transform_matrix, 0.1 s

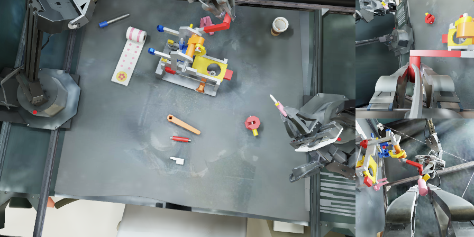R -24 -237 243, 56 82 8, 12 -18 98, 11. L 209 -78 260, -44 -68 -59, 12 61 -79, 13. Camera -196 22 919, 19 1 -98, 9 -100 1
right matrix: -0.817 0.118 0.565 -0.024 0.542 -0.176 0.821 -0.237 0.196 0.977 0.080 0.243; gripper: 0.011
left matrix: -0.890 0.117 -0.441 0.209 0.416 0.606 -0.678 -0.078 0.187 -0.787 -0.588 0.260; gripper: 0.013

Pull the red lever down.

right matrix: -0.823 0.099 0.559 -0.025 0.540 -0.167 0.825 -0.237 0.175 0.981 0.084 0.241; gripper: 0.000
left matrix: -0.897 0.127 -0.424 0.211 0.400 0.640 -0.656 -0.087 0.188 -0.758 -0.625 0.248; gripper: 0.000
